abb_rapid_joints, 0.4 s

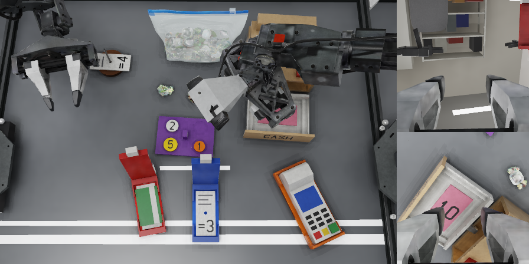R joints -17 9 14 -1 69 -50, 105 -107 135, 1 0 -100, 83 56 0, 34. L joints 60 27 29 -43 107 -24, 104 244 131, -97 -19 -16, 19 -98 -1, 39. Camera -158 -16 826, 28 1 -96, 0 -100 -1
T_ROB_R: MoveAbsJ [-17.4,9.4,13.8,-0.9,68.9,-49.7], vmax, fine, tool0;
T_ROB_R: g_MoveTo 34.2;
T_ROB_L: MoveAbsJ [59.7,27.3,28.6,-43.4,106.7,-23.6], vmax, fine, tool0;
T_ROB_L: g_MoveTo 39.5;

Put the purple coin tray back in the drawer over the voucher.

T_ROB_R: MoveAbsJ [-12.8,20.1,-2.3,-0.8,73.4,-65.1], vmax, fine, tool0;
T_ROB_R: g_MoveTo 33.9;
T_ROB_L: g_MoveTo 40.5;
